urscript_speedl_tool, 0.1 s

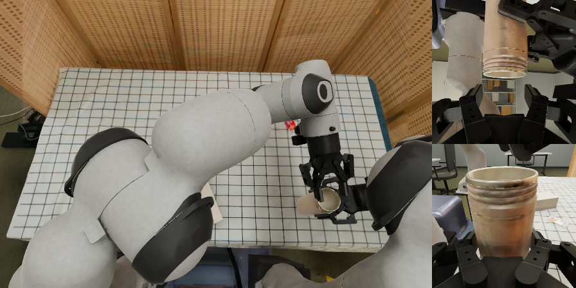R 305 715 86, -95 30 -9, -10 0 100, 63. L 302 607 98, 20 43 -88, 97 2 23, 57. Camera 863, 1 93 36, 100 -1 0

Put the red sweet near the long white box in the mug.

speedl(in_tool([0.000, 0.000, 0.000, 0.00, 0.00, 0.00]), a=5) # right
rq_move(186) # right
speedl(in_tool([-0.082, -0.030, -0.076, 0.04, 0.10, 0.10]), a=5) # left
rq_move(52) # left
